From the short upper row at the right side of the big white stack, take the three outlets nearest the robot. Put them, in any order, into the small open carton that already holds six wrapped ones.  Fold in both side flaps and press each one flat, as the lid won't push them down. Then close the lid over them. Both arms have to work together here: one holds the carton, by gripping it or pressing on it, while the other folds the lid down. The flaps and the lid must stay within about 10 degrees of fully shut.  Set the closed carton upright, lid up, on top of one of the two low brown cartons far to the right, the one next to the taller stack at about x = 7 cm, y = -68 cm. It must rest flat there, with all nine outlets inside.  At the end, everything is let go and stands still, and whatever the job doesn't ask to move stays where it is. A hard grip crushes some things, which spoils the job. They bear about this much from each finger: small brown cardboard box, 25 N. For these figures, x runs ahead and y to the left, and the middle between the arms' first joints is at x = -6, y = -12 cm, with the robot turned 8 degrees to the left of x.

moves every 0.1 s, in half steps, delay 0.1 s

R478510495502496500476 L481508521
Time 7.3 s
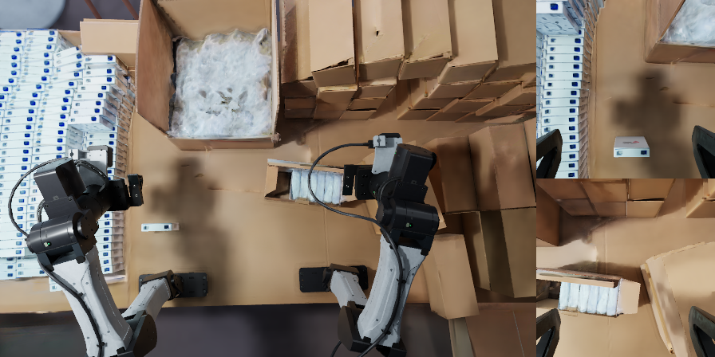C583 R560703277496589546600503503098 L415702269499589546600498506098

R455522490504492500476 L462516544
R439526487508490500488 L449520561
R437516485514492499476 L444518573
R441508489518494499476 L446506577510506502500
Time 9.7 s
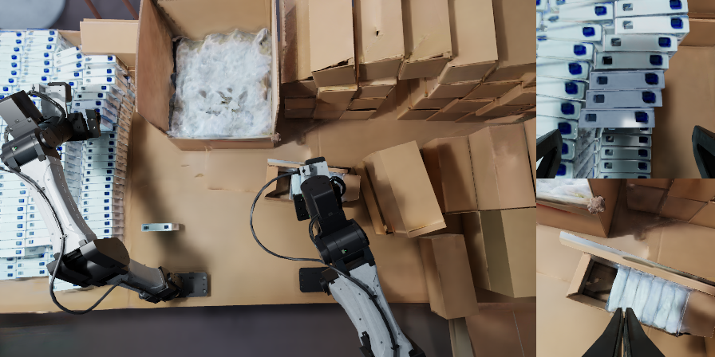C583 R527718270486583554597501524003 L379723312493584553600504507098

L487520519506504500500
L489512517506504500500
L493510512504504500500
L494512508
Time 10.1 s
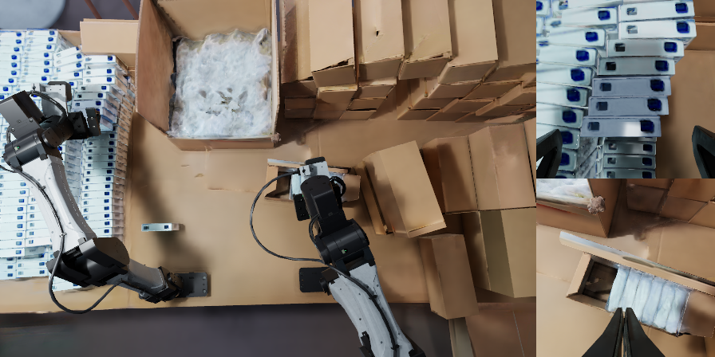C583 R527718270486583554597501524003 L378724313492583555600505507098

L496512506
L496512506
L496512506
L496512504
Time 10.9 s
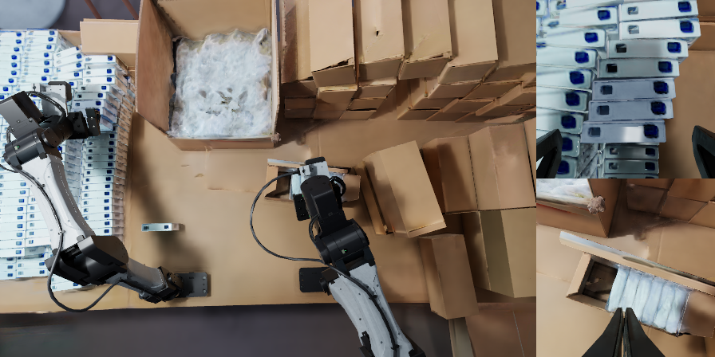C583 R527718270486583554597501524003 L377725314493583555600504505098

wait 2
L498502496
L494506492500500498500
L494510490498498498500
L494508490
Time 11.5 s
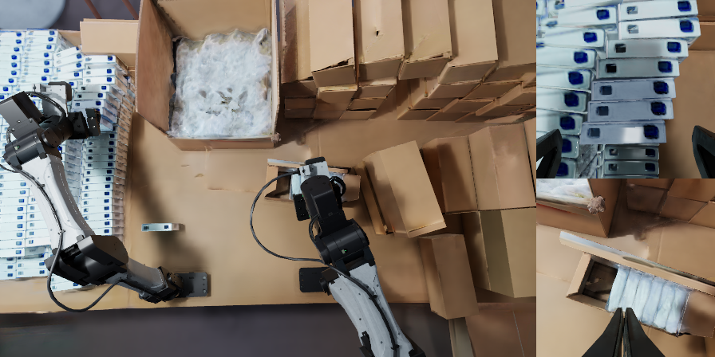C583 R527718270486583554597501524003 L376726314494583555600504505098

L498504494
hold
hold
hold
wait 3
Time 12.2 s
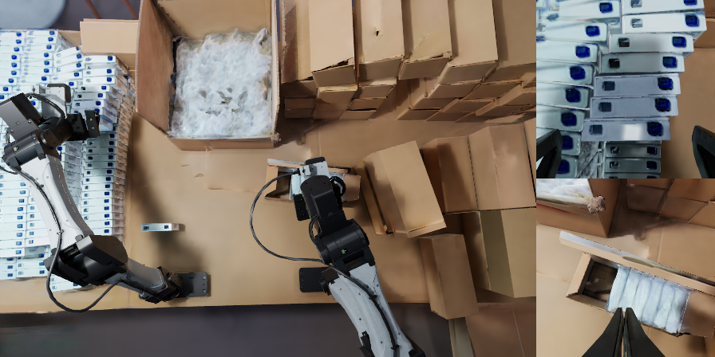C583 R527718270486583554597501524003 L376727313494584555600503505098

hold
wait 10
R488526507510500502500 L504508500498500498500
R477554513520500505500 L506520502494500498500
R473562519526502507500 L508528502492500496500
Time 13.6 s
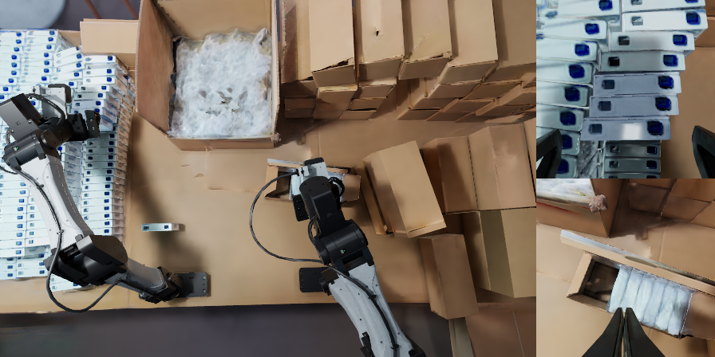C583 R525724269484583554596501527003 L376728313494584554600503506098

R478552537534508508500 L506532502492500496500
R479538553539510510500 L506538502490500494500
R483534555539512510500 L506542502490500494500
R488512547533512510500 L506538504490500496500
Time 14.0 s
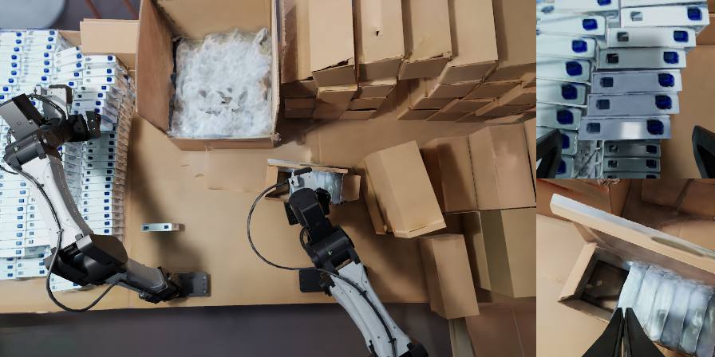C583 R522739270482578560596500528003 L376729313495584553600503506098

R494500544529510511500 L506536504490500496500
R498494542526510509500 L506534504492500496500
R502502538522510507500 L504534504492500496500
R506506532516510503500 L504532502492500496500
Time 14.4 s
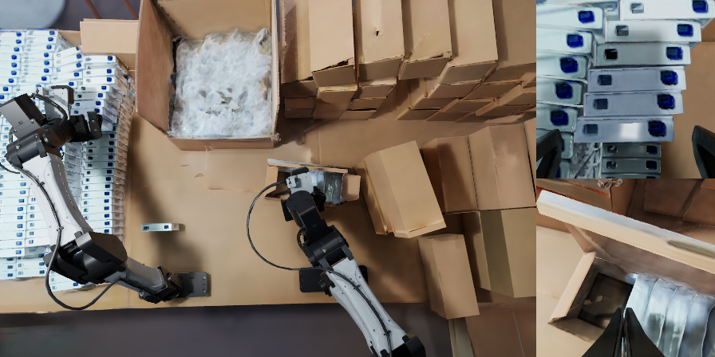C583 R520743273480572566596501528003 L376731313496585552600502505098

R507504530514508503500 L506530504492500496500
R507502528514508501500 L506530504492500496500
R509506526512508501500 L506530504492500496500
R509508524510508500500 L506530504492500496500
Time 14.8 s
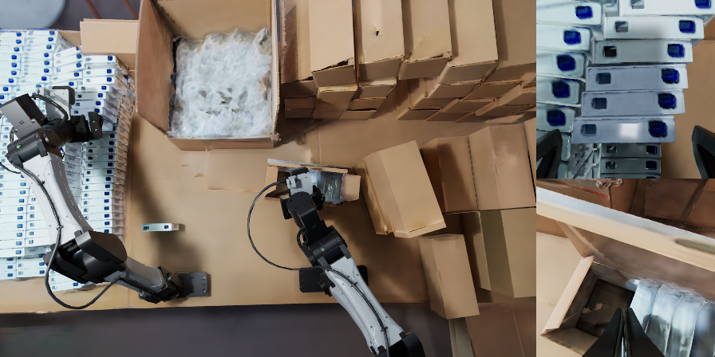C583 R520745275479569569596502527003 L376732313496586551600501505098

R509508526508508500500 L506530504492500496500
R509506524508506498500 L506528504492500496500
R511502519508506498500 L506526504492500498500
R511498517508506498500 L506524504494500498500
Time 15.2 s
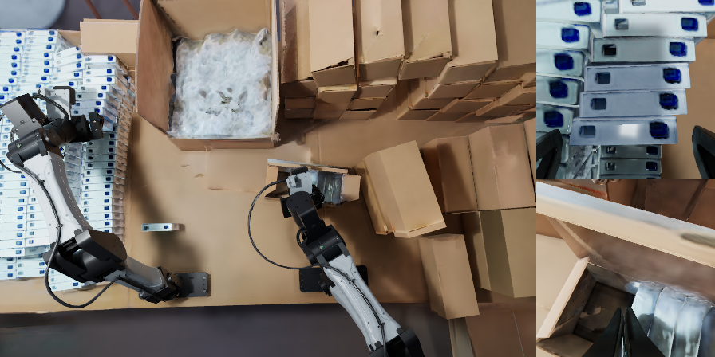C583 R519747276479568570596503527003 L376733313496586551600501505098

R511494515506506498500 L506524502494500498500
R511494515506506498500 L504522502494500498500
R511494513504506496500 L502520502494500498500
R511494513504506496500 L500516502
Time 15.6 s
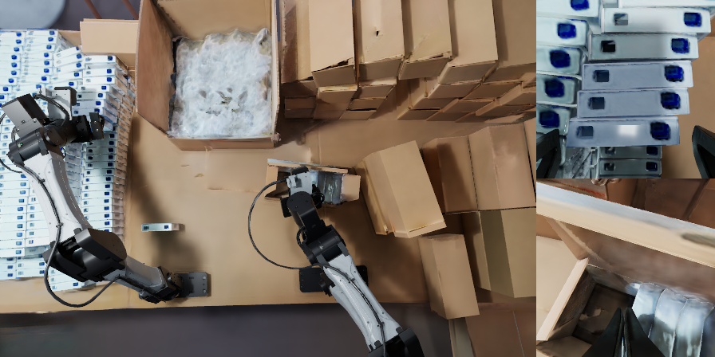C583 R520747277479567571597503526003 L376736313497587549600500506098

R511496511504504496500 L502506500
R508494510 L502496500
R504492508 L502494500
R500496504 L502494500
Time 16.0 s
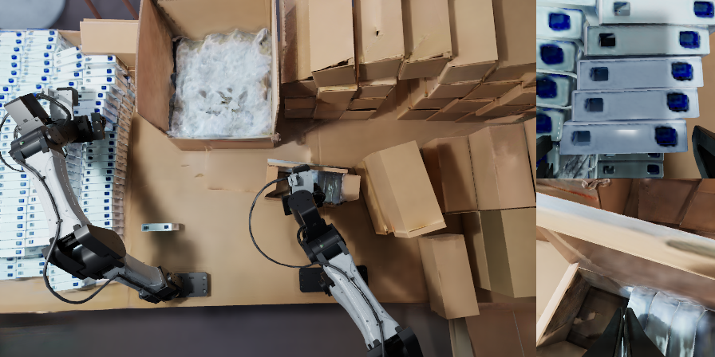C583 R521747278481567572597501525003 L376737313497588548600500506098

L502494500
L502494500
L502494500
L502494500
L502494500
L502494500
L500494500
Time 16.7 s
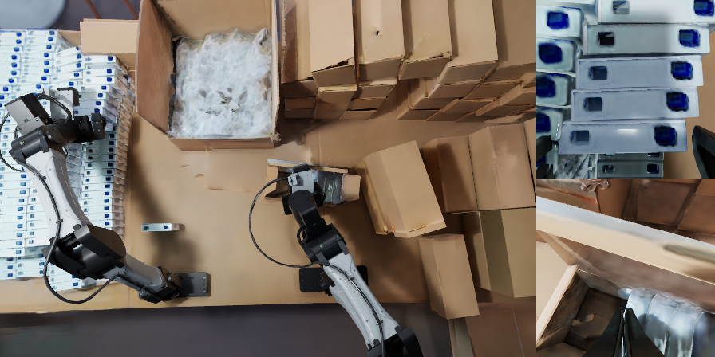C583 R521747278481566572597500525003 L376737313497588548600500506098

L500492502
L500492502
L500494502
hold
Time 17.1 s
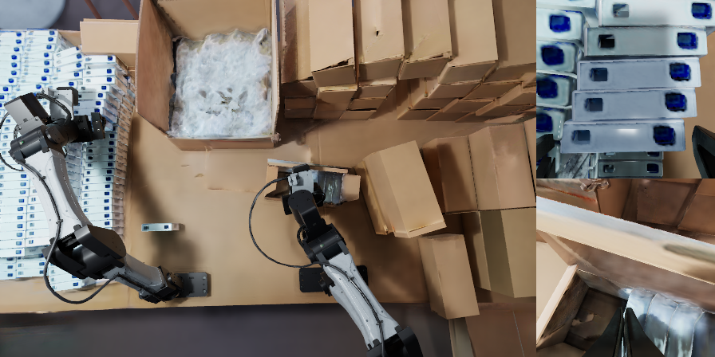C583 R521747278481566572597500525003 L376736313497588548600501506098

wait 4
R501498522 L500500500500500500490
R504498542 L500500500500500500490
R503494552 L500500500500500500476
R494488548504496504500 L500500500500500500481
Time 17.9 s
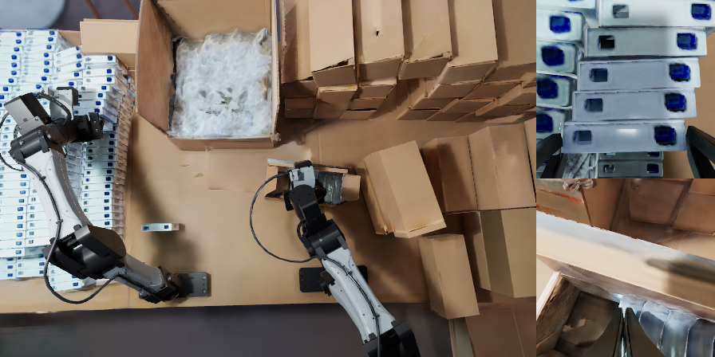C583 R524749282486568572598498521003 L376736313497588548600501506085

R488484541504492506500 L500500500500500500486
R488486539504492506500 L500500500500500500486
R487486529504492506500 L500484498500500500486
R485488517504492506500 L500466496
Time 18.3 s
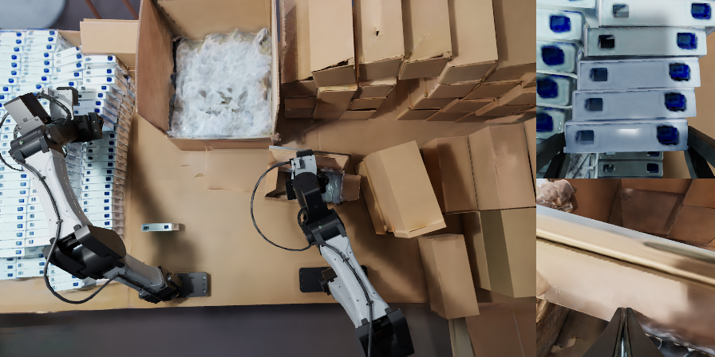C583 R524748288486568572598498521003 L376735313497588548600500506085

R484486509504492506500 L503448480
R484486507504494508500 L504440464
R469490481504494508500 L521458435500512498490
R452496458504494508500 L534456418502522500490
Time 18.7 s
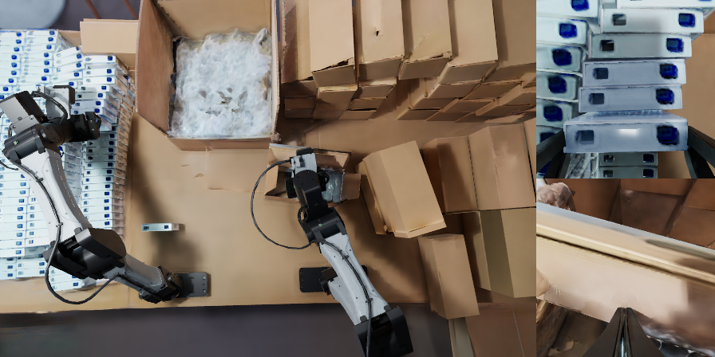C583 R524748288486568572598498522003 L378732310498589546600500505085

R447498441504496506500 L540454412506530502490
R450508450 L544464412506534502490
R464520468496510500500 L548478416506538500490
R471528481494514498500 L550492417504540498490
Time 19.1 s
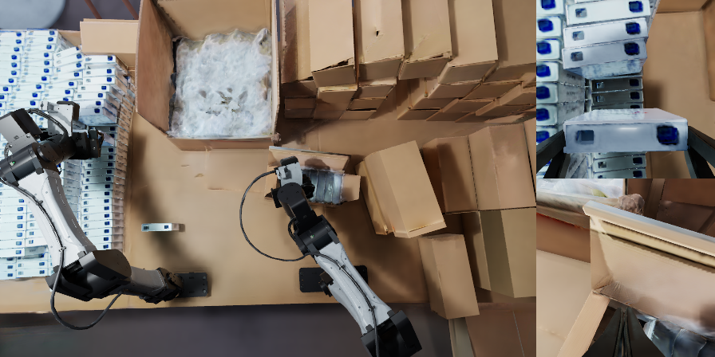C583 R511746282477564573595501530003 L384726298503588547600501492085

R464524492494514498500 L556492421504542498490
R450516496496510500500 L562488425506544498490
R454502504500512502500 L561488435506542498490
R452494508502512504500 L571486440506542496490
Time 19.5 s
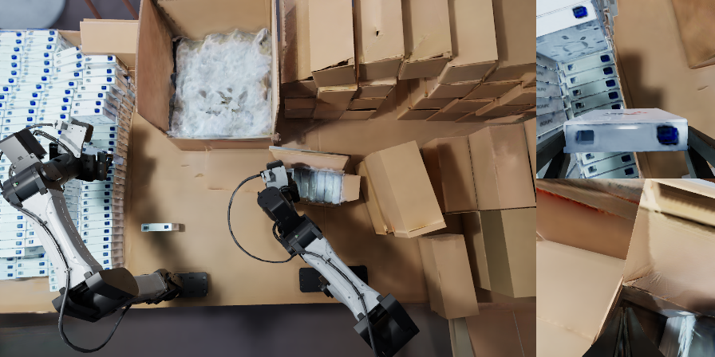C583 R502750281479567571596499529003 L392725287512588545596502471085

R450496508502512502500 L579490444504544496490
R456498506502512502500 L574494452504540494490
R478498503502512502500 L584494460504542494490
R502498502502512502500 L597494467504544494490
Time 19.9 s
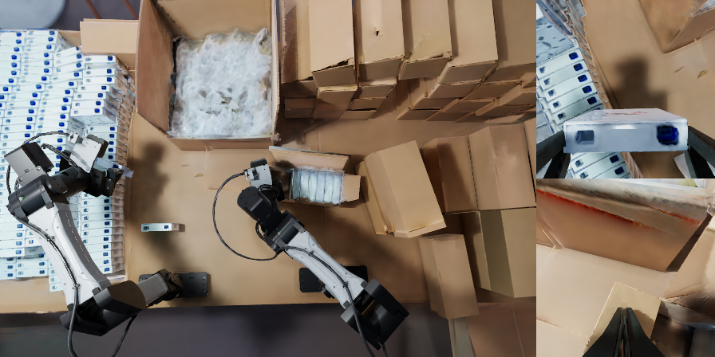C583 R494749281479567571596500529003 L399724282518588544591502458085

R510498502502512500500 L591496472504540494490
R530478495502510500500 L591494474504538494490
R547456488502508500500 L587494478504538494490
R563440481500508500500 L591496479504538492490
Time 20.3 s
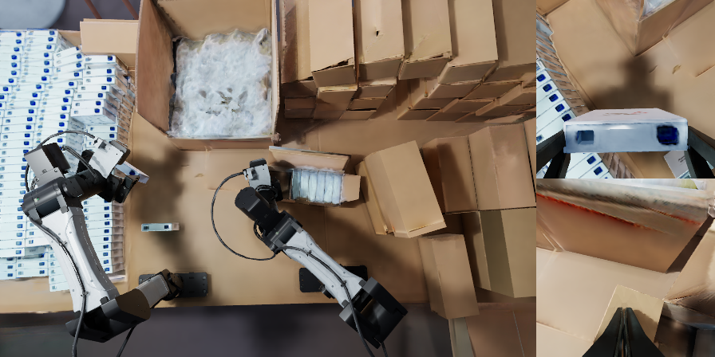C583 R495747281479566572596501527003 L412723280525588540581503441085

R581444474500512498500 L593496479504538492490
R590462466496512492500 L593496479502538492490
R590484460491512488500 L591494479502538492490
R598502455489516489500 L591494479502538492490
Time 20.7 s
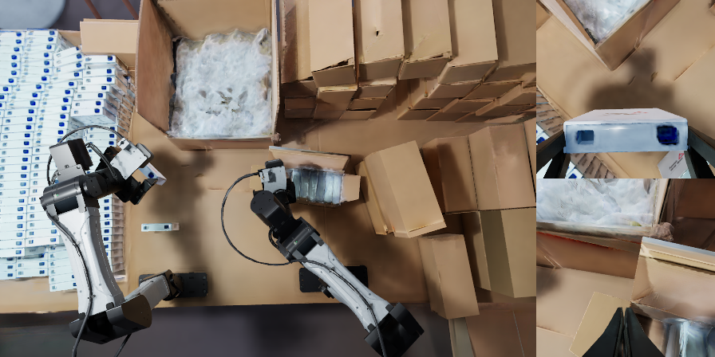C583 R507734279482560577598505519003 L427723280534588534567503426085

R604516451489520487500 L589494480502536492490
R606526451489522487500 L585492480502536492490
R610540449489526485500 L585490480502536492490
R614542450489528485500 L585490480502536492490
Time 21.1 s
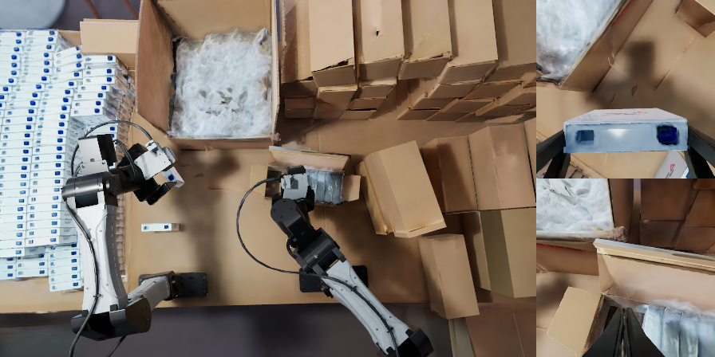C583 R518731276487559580599505512003 L438723280539588529554503416085

R612544450489530485500 L583488482504536492490
R614544450491534486500 L585488486504536492490
R612550448491536484500 L586486488504538492490
R606554451491536484500 L582488492502536492490
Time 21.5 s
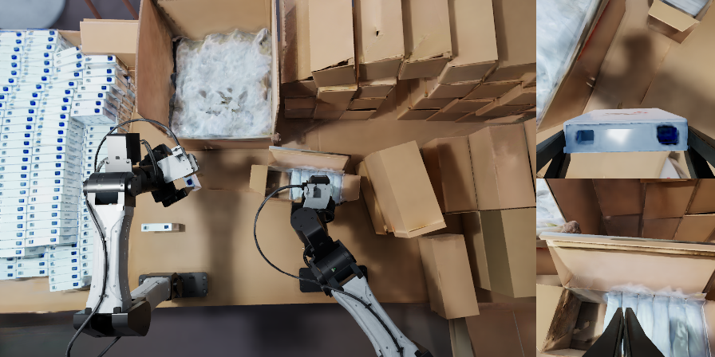C583 R532731271499558582600504499003 L452721278544587523538505408085

R602556451493538484500 L584494492500538494490
R602558451493542484500 L588498492498538494490
R592556455493538484500 L580498490496534494490
R592554455495540484500 L580498490498532494490
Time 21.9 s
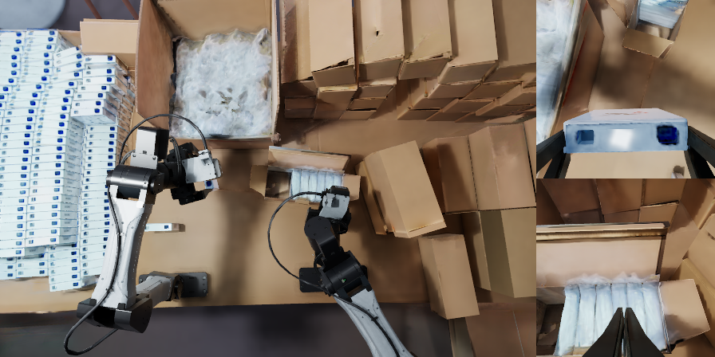C583 R545735266514555582599501483003 L466720278547587515519507402085

R590552456495538484500 L582498490498532494490
R590552456495538484500 L588498490498534494490
R568546463493530486500 L592498491498530496490
R545540472491520488500 L590500494500524496490
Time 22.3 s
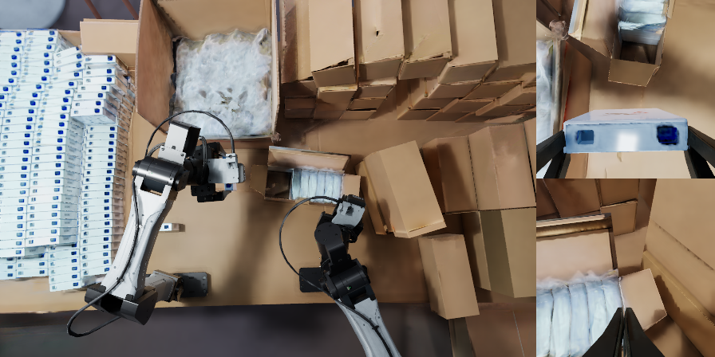C583 R555737262528552581595499468003 L479720278549587509503508400085

R527534477490512491500 L586500494500520498490
R521532479490510493500 L586502498502514498490
R519532479490508493500 L586502506504510500490
R519532479490508493500 L581506510506506500490
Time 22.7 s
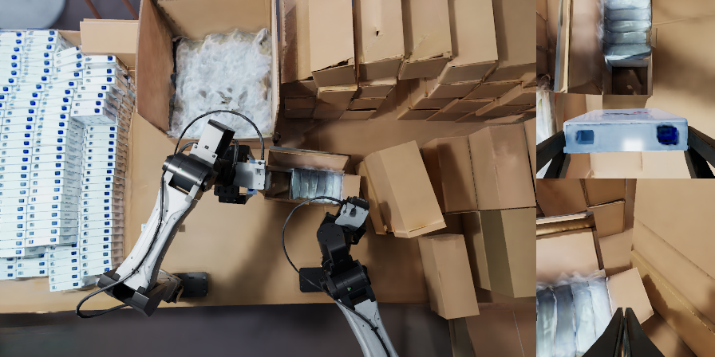C583 R557739261532552580594497465003 L496719275550586503490509401085

R517528481490506494500 L577514514506504500490
R511518487494506496500 L567520517506500500490
R506508494 L557522517506498500490
R502504498 L547518518506498500490
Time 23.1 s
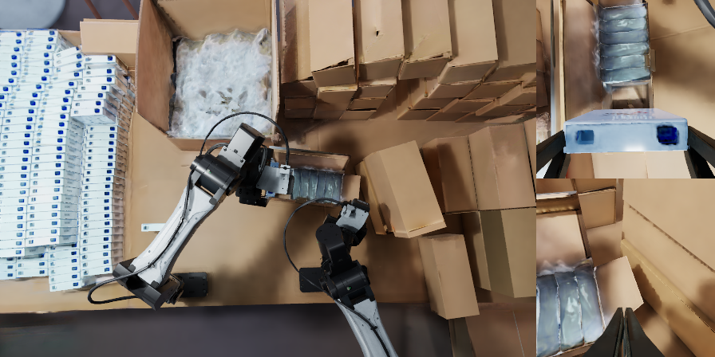C583 R559741259535554577592494462003 L506722274549587502486511402085

L533520518506496498490
L523524519506496498490
L517528517
L513534511
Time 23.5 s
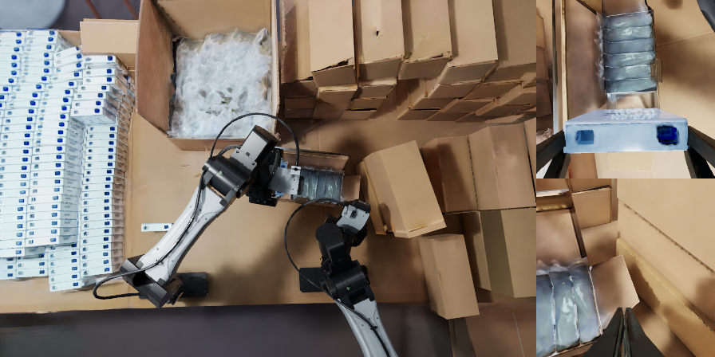C583 R559741258535554577592494462003 L509723275550587505487514402085

L510534507
L510532507
L510534506
L510530506
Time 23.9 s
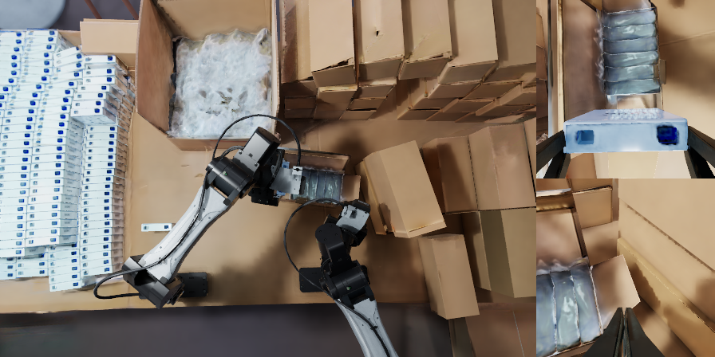C583 R559741259535554577592493462003 L510726275549587505487514402085

L508524506
L506518506
L504516506
L502518504
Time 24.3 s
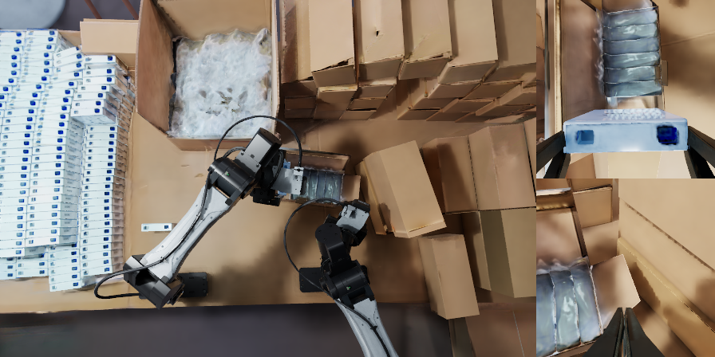C583 R559741259535554577592493462003 L511727276550587506487514402085

L502516504
L502518502
L502514502
L502508502
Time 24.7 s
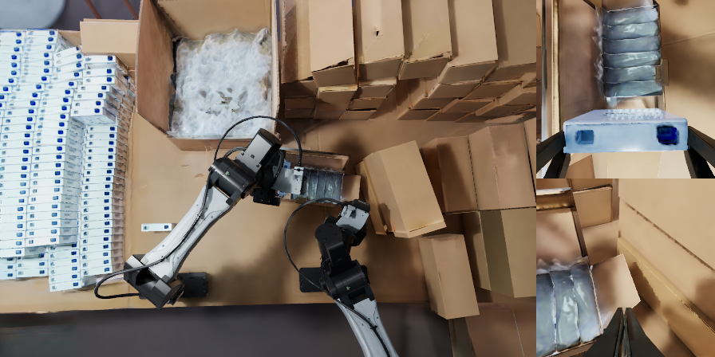C583 R559741259535554577592493462003 L511729276549587506487514402085

L502502504
hold
hold
hold
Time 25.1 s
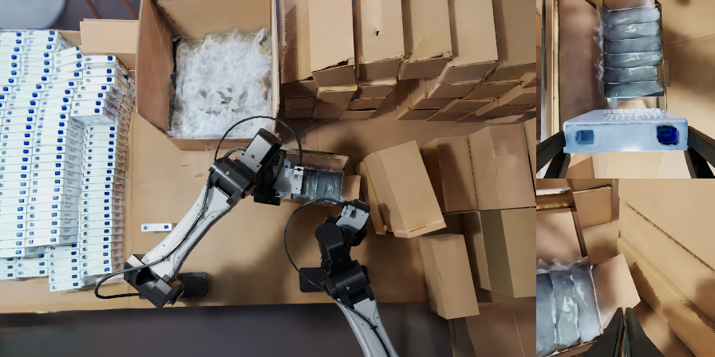C583 R559741259535554577592493462003 L511729276550587506488514402085

hold
L502508498
L504512494
L504512494
L504514492498498500490
L506510492
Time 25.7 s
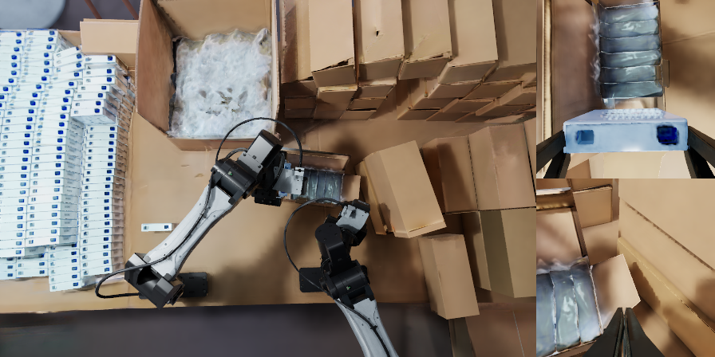C583 R559741259535554577592493462003 L511731275549587505488513402085

L504508494
L504506494
L502504498
L502504498502498496490
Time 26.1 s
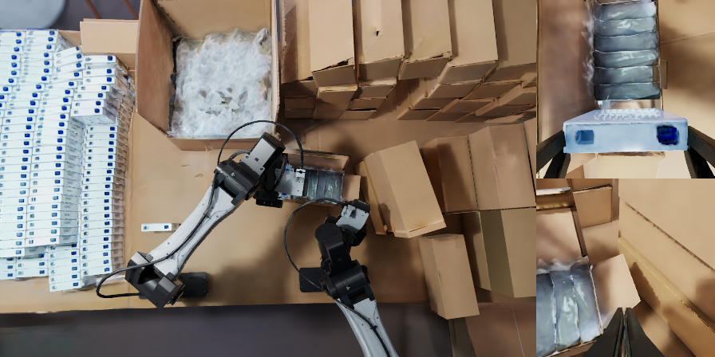C583 R559741259535554577592493462003 L512735274549587504488511401085

L500504498
L502502498
L502496500504500496490
L502490500506500496490
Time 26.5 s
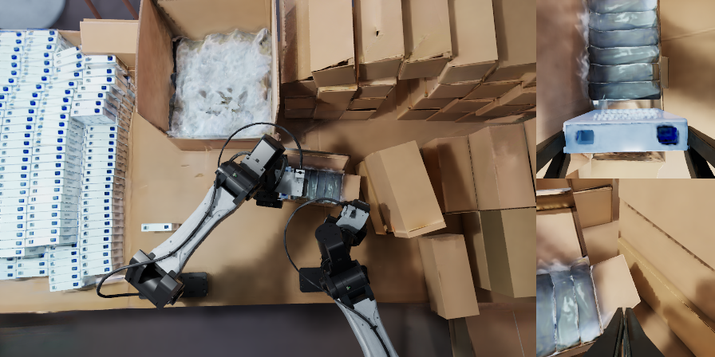C583 R559741259535554577592493462003 L512738274548587504489510401085

L502486500504500496490
L500488492
L499486486
L499488484
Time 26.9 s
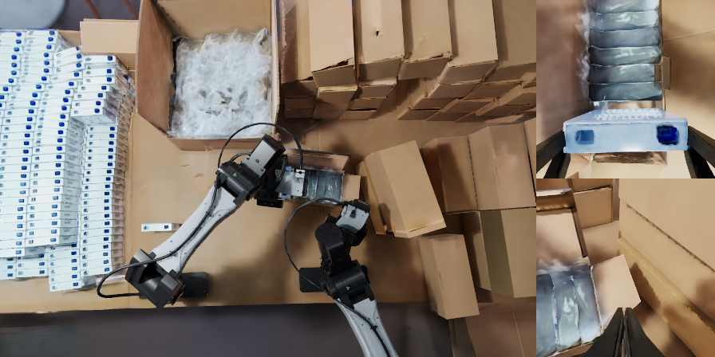C583 R559741259535554577592493462003 L512739274548587504489510401085

L499482486504502496490
L497476486504502496490
L497478488504502496490
L499484488504502496490
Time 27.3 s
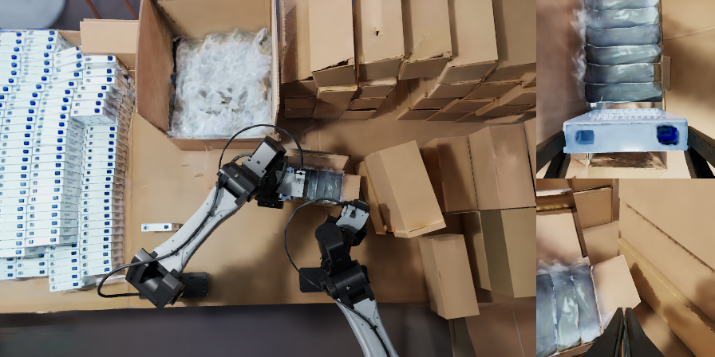C583 R559741259535554577592493462003 L513740274548587504489511401085

L499486488504502496490
L502488490500502496490
L502490492498502494490
L502490494496500494490
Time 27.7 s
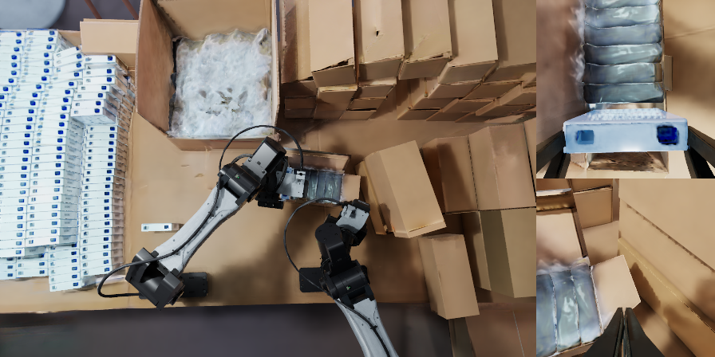C583 R559741259535554577592493462003 L513741274549587505489511401085

L502496496492500494490
L504500500488500495490
L504502500488502495490
L508504500484502495490
L506502502484502495490
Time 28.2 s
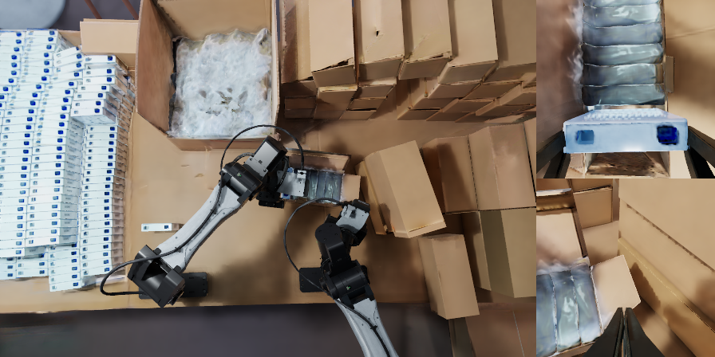C583 R559741259535554577592493462003 L514744275548587501489508401085

L504498502484502495490
L500498500486500495490
L498496500488500493490
L498496498490500493490
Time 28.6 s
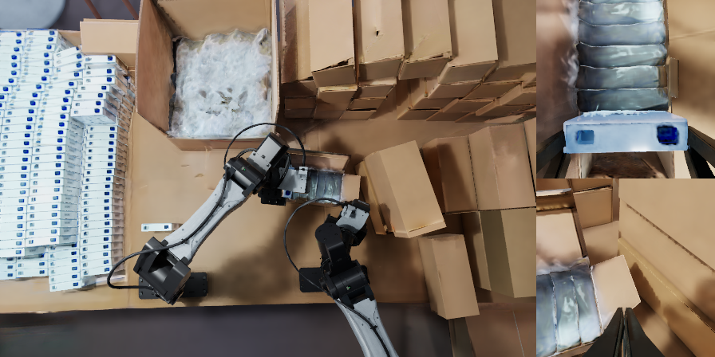C583 R559741259535554577592493462003 L515746275549587498489503401085

L498500498492500492490
L498504498494500494490
L498508498494500494490
L498512498494500494490
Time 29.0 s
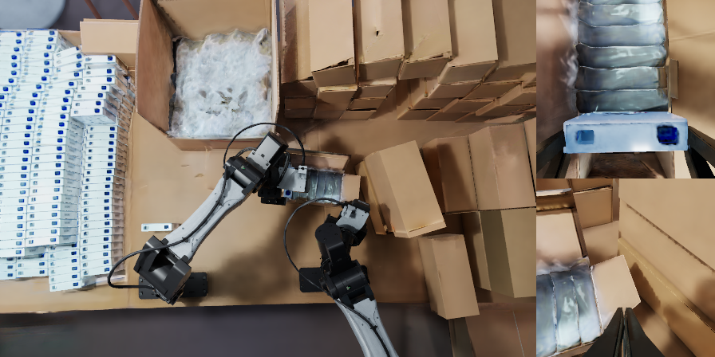C583 R559741259535554577592493462003 L515747275550587497489503401085

L498516498494500492490
L498514498494500492490
L498516498496500492490
L500514498496500492490
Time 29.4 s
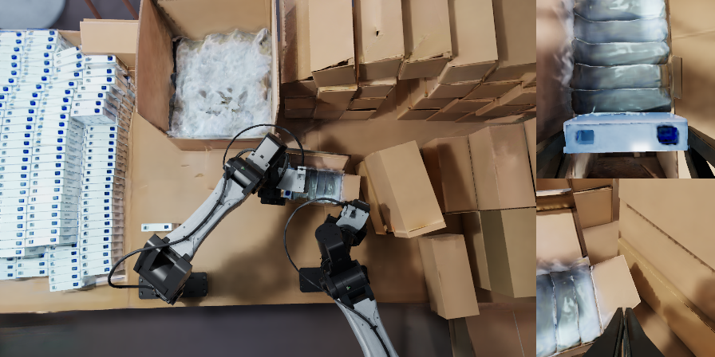C583 R559741259535554577592493462003 L515749275551586497489503401085

L500512498496500494490
L500510498496500492490
L500512498494500492490
L500514498494500492490
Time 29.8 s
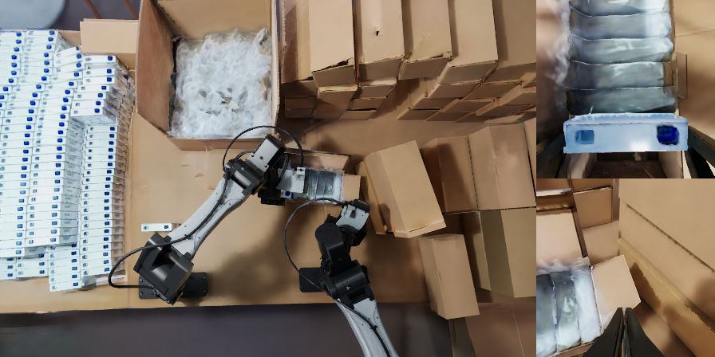C583 R559741259535554577592493462003 L515752275551586498489504401085

L500506498494500494490
L500504498494500494490
L500500496494500494514
L500500494494500494505
